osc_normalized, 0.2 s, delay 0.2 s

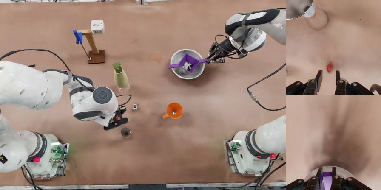R 471 -373 82, -9 49 -87, -98 -18 0, 19. L 156 164 45, 0 0 -100, -35 94 0, 26. Camera -82 9 1055, 33 0 -94, -1 -100 -1

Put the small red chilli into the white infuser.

[-0.001, -0.002, 0.084, 0.000, 0.000, 0.000, 1.00, 0.000, 0.000, 0.000, 0.000, 0.000, 0.000, 0.39]
